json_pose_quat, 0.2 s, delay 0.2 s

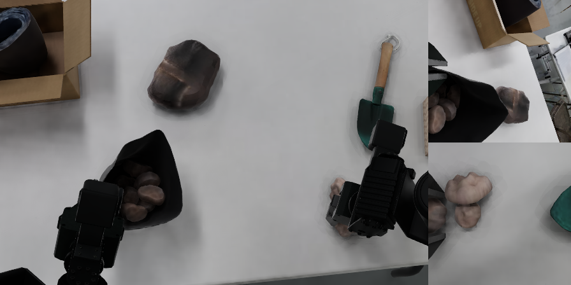R 405 -195 18, -1 0 -100, -38 -93 0, 41. L 435 198 153, 76 1 -65, -19 -95 -23, 9. Camera 217 37 1031, 31 -1 -95, -4 -100 0
{"right": {"position": [0.405, -0.195, 0.018], "rotation": [0.001, 0.981, -0.193, -0.005], "gripper": 0.041}, "left": {"position": [0.435, 0.198, 0.153], "rotation": [0.066, -0.897, 0.136, -0.415], "gripper": 0.009}}

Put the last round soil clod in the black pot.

{"right": {"position": [0.411, -0.173, 0.090], "rotation": [-0.035, 0.964, -0.263, -0.005], "gripper": 0.000}, "left": {"gripper": 0.000}}
